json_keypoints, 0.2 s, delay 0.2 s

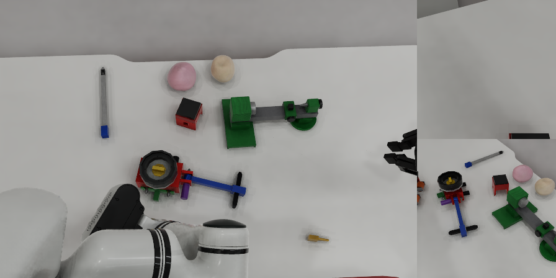R 359 -273 191, 30 59 -75, 89 -45 0, 17. L 292 200 65, 32 57 -76, 87 -49 0, 52. Camera 95 37 796, 45 -2 -90, -5 -100 0
{"right": {"points": [322.7, -344.2, 280.2, 342.3, -264.7, 190.6, 374.9, -281.1, 190.6]}, "left": {"points": [253.7, 132.2, 156.4, 323.2, 182.8, 65.2, 260.5, 218.0, 65.3]}}

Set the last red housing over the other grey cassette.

{"right": {"points": [322.8, -344.1, 280.4, 342.9, -264.9, 190.7, 374.8, -281.0, 190.7]}, "left": {"points": [234.6, 98.7, 180.9, 303.9, 148.9, 89.5, 241.5, 184.0, 89.5]}}
